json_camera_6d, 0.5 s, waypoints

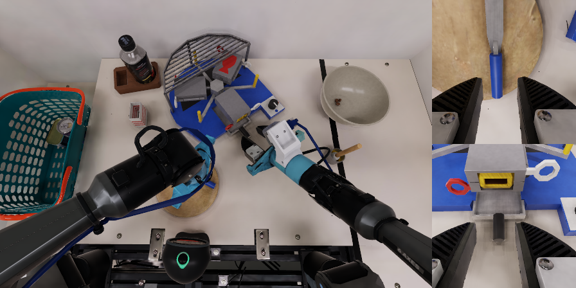R 104 -23 559, -46 -46 76, 82 -55 16, 39. L -41 81 516, 5 25 97, 47 -86 19, 33. Camera 588, 0 -30 -95
{"right": {"position": [0.104, -0.023, 0.559], "rotation": [-0.344, -0.695, -0.632, 0.820, -0.550, 0.159], "gripper": 0.039}, "left": {"position": [-0.041, 0.081, 0.516], "rotation": [-0.882, -0.443, 0.162, 0.469, -0.862, 0.194], "gripper": 0.033}}

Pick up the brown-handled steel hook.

{"right": {"position": [0.147, 0.004, 0.535], "rotation": [-0.629, -0.609, -0.484, 0.740, -0.660, -0.131], "gripper": 0.039}, "left": {"position": [-0.041, 0.081, 0.516], "rotation": [-0.882, -0.443, 0.162, 0.469, -0.862, 0.194], "gripper": 0.034}}
